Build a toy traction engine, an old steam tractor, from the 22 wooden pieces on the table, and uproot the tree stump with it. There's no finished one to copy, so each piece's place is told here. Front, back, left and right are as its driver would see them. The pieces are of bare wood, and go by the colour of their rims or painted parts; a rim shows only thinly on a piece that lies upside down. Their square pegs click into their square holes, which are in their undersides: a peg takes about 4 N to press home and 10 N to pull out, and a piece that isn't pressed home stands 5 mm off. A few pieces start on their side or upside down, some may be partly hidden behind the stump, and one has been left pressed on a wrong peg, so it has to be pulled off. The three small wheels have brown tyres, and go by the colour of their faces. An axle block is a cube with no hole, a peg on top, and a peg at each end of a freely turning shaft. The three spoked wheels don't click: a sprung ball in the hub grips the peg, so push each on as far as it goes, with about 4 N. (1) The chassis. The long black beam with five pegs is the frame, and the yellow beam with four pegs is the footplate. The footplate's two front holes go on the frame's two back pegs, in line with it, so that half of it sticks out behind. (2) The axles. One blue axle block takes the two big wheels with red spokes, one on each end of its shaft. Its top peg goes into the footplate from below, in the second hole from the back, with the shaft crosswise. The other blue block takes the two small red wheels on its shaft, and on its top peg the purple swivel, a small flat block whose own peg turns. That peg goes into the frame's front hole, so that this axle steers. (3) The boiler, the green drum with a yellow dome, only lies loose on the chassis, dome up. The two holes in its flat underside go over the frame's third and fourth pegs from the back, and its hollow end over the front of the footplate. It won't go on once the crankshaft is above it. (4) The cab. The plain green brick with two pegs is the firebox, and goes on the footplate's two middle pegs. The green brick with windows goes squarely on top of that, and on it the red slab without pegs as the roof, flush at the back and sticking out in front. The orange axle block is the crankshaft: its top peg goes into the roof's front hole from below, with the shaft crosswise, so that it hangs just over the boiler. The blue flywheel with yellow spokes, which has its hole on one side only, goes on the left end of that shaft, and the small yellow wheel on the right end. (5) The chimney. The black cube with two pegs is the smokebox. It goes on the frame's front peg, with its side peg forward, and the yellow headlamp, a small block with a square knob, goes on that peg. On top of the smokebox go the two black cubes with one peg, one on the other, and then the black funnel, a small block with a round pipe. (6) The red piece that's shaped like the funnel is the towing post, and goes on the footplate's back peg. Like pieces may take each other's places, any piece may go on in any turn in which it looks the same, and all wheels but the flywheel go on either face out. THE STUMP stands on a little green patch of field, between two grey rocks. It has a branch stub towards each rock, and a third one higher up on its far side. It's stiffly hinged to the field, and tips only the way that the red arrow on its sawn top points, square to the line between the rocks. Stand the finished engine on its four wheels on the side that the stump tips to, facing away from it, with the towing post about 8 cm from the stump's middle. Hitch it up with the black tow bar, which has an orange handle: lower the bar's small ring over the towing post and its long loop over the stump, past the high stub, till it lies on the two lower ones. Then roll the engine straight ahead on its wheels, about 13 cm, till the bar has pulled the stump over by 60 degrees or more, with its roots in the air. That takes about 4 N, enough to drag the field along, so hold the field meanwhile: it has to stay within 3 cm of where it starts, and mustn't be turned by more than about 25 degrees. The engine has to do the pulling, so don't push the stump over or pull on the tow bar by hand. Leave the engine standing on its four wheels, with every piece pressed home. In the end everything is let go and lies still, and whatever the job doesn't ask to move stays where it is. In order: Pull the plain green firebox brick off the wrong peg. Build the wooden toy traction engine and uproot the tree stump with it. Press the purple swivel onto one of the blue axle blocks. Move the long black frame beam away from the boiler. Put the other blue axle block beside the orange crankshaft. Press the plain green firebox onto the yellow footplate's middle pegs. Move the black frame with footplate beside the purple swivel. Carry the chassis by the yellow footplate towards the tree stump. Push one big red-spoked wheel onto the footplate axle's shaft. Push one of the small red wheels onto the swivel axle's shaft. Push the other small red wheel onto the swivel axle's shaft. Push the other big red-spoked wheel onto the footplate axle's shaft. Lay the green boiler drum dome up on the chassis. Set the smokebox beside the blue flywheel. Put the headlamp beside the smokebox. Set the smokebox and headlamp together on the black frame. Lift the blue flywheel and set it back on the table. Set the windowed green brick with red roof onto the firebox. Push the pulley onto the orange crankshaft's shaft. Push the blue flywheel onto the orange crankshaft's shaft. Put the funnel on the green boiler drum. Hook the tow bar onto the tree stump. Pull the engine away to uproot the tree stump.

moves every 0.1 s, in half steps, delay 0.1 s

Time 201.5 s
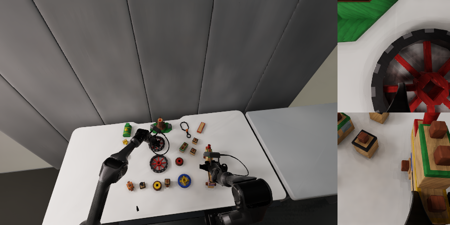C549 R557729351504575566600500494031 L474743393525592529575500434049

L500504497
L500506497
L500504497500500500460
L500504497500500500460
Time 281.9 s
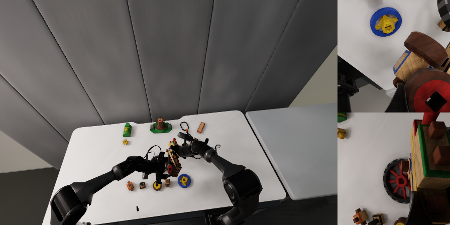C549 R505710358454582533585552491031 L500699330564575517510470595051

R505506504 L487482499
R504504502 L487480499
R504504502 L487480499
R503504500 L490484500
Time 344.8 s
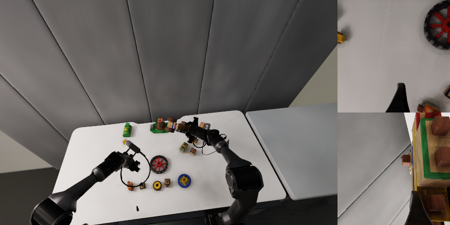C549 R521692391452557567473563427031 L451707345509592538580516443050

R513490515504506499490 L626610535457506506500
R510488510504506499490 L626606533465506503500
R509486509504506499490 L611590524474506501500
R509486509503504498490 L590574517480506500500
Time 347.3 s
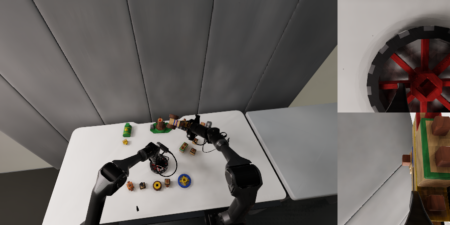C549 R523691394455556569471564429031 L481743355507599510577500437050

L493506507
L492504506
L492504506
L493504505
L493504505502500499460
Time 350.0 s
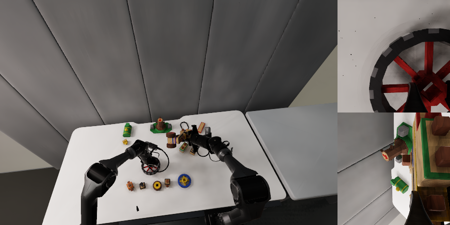C549 R521696375451562561508573432031 L467734351514599499591487460030

R480530413522436452490 L498402470457400450490
R480532413522436452490 L521410475454400449490
R483532414522436455490 L532412480454400449490
R484534413522436455490 L550414484454400449490
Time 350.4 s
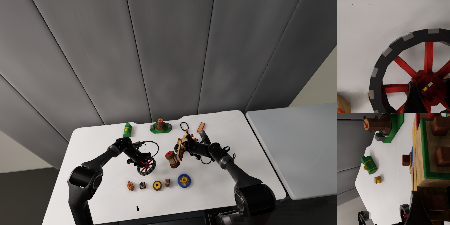C549 R519700361448568552548573451031 L463723346540591490590463522030

R487534413522436455490 L563414489454400449490
R485538403522436455490 L590412492454402449490
R483540394523436457490 L614410498456402448490
R486540397517446466490 L640412501462416453490
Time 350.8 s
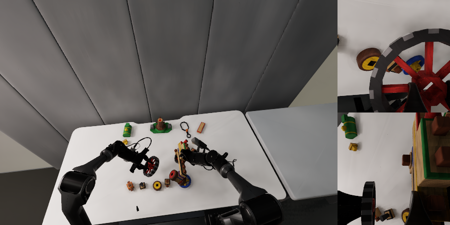C549 R516704346448575542576562483031 L472715342565576495552460576030

R491536411514458475490 L662416500470430458490
R497524451510478486490 L628438504485458472490
R499512481507490493490 L586460507496478483490
R501504502505498497490 L544470510503492490490
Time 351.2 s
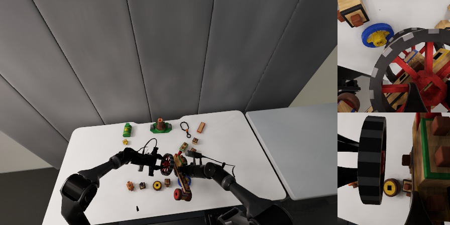C549 R513708331449579535585553505031 L493708341576565508515470594030

R502504506 L524472513507496493490
R503504505 L518468512507498493490
R503506505 L517466510507498493490
R502504503 L517466507507500493490
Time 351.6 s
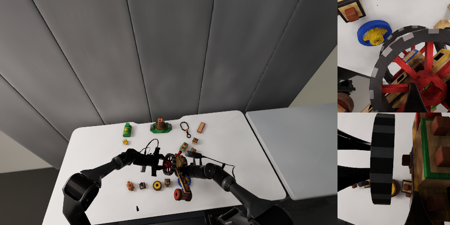C549 R514708332449578536585552506031 L495709341576564510513470595030

R501504502 L517466507507500493490
R500504500 L515470507505500494490
L509476506504500495490
R500504500 L504484502
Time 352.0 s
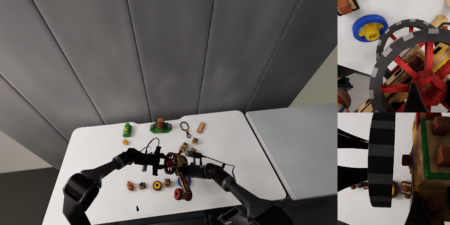C549 R514708332450578537585552506031 L497707342577563511512469594030

L500488500
L500492500
L500496500
hold
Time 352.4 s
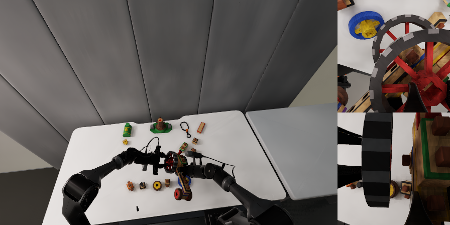C549 R514709332450578537585552507031 L497705342578562512511468594030

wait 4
L494512499
L488524501
L484534502501500502490
L482546498
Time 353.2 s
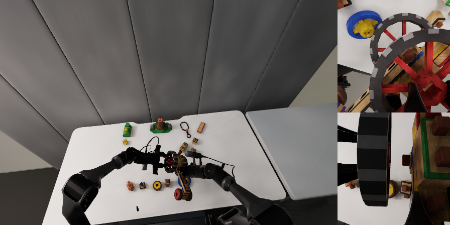C549 R514709332450578536585552507031 L497705343578561512511466593030

L487548495
L489548495
L496538498497500502490
L502532499
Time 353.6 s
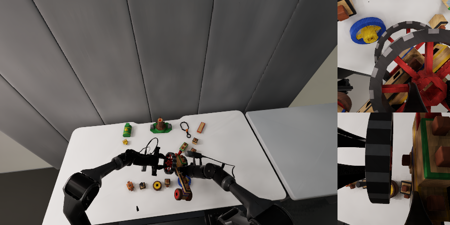C549 R514709332450578536585552507031 L496709342579560512512466593030

L502528499
L502526499
L502524499
L503524498
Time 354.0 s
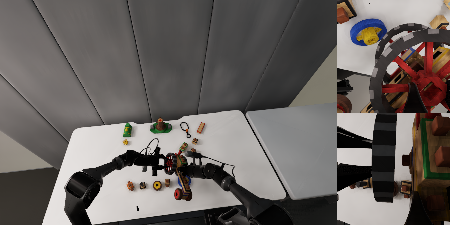C549 R514709332450578536585552507031 L496710342579560512512466593030

L502522499
L502522499
L500520500
L500520500
L499520498
L500518500
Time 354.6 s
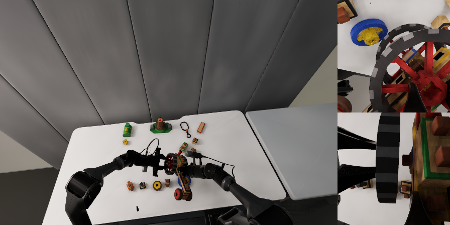C549 R514709332450578536585552507031 L497711342579560512512466593030

L499516498
L499512498
L499506498
L498504497
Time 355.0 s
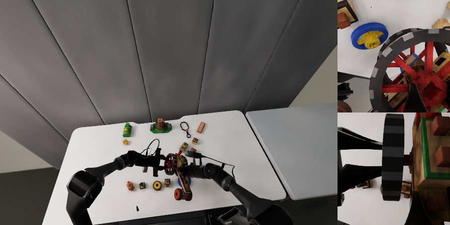C549 R514709332450578536585552507031 L497712343578561512512467593030

L498502497
hold
hold
hold
